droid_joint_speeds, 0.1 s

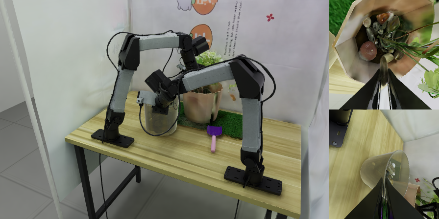R joints 87 99 73 -23 30 -39, 105 136 154, 53 55 -65, 68 18 71, 7. L joints -40 108 107 -67 4 -94, 329 22 193, 24 -29 -93, 76 -54 36, 16. Camera -784 -325 676, 80 38 -47, 43 -90 0

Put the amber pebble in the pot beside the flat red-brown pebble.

[0.00, 0.00, 0.00, 0.00, 0.00, 0.00, 0.99, 0.00, 0.04, -0.03, 0.04, 0.00, -0.01, 0.89]
